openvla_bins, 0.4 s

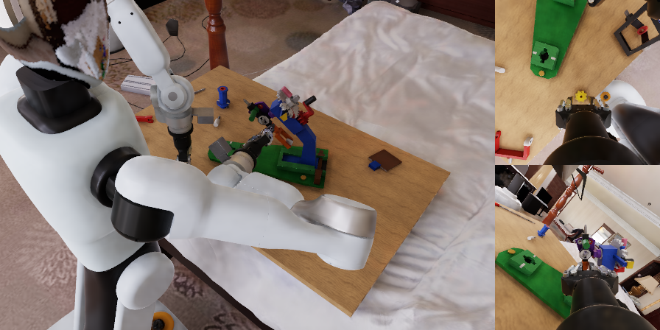R 67 -112 1200, 42 -54 73, 66 -37 -65, 20. L -181 32 1225, 0 72 70, 8 69 -72, 50. Camera 1003, 0 -72 -70

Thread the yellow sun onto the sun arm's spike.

128 128 128 128 128 128 0 128 135 134 128 128 128 129
